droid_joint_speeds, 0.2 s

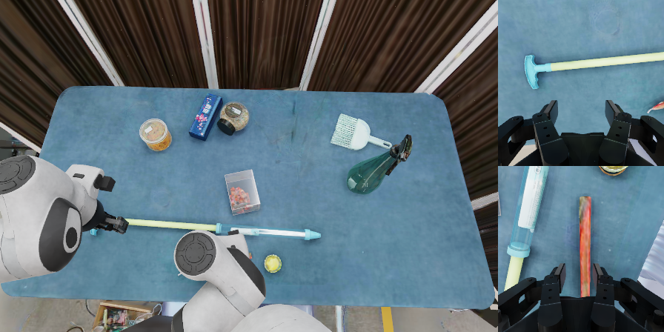R joints 44 7 5 -152 -4 159 77, 277 68 56, 1 -1 -100, -94 -34 0, 36. L joints 22 -21 -8 -162 -3 137 -24, 327 337 153, -7 0 -100, -7 -100 1, 60. Camera 250 -14 865, 36 2 -93, 10 -100 1

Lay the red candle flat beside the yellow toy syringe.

[0.07, -0.39, -0.05, 0.03, 0.07, -0.42, -0.05, 0.58, 0.00, 0.00, 0.00, 0.00, 0.00, 0.00, 0.00, 0.29]
